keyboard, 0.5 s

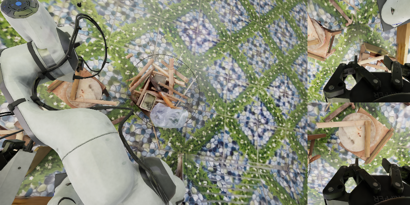R -208 661 245, 0 100 0, -99 0 13, 64. L -320 610 -117, 0 100 0, -30 0 -95, 71. Camera 1112, 26 95 15, 97 -26 0

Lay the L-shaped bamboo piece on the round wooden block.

esc
